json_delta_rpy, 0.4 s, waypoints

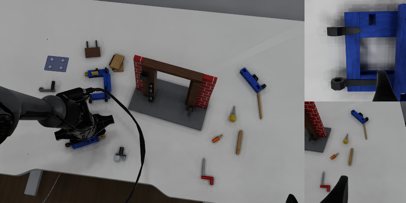R 99 -297 301, 78 6 -62, 2 -100 -7, 100. L 254 188 43, 14 9 -99, 44 -90 -2, 37. Camera 5 -17 886, 39 5 -92, 13 -99 0

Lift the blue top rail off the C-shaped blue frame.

{"left": {"position": {"x": 3.8, "y": 0.0, "z": -12.5}, "rotation": {"roll": -0.1, "pitch": -0.3, "yaw": -0.1}, "grip": 0.33}}
